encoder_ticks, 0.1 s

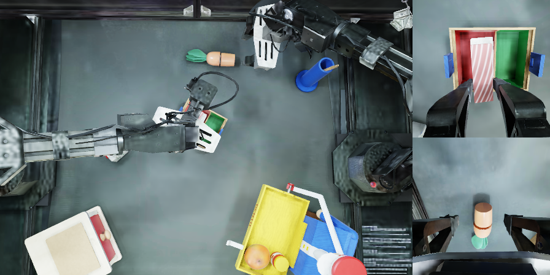R joints -47 15 10 13 54 131, 301 -127 85, 2 25 -97, -100 6 0, 60. L joints 8 20 2 14 59 -64, 99 16 76, 23 -11 -97, -44 -90 0, 25. Camera -7 3 835, 11 -4 -99, -1 -100 4
1514,2223,2156,2192,2667,3535,60,2135,2278,2070,2212,2721,1323,25

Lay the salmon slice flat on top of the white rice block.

1514,2223,2156,2192,2667,3535,60,2160,2297,2058,2182,2713,1357,14
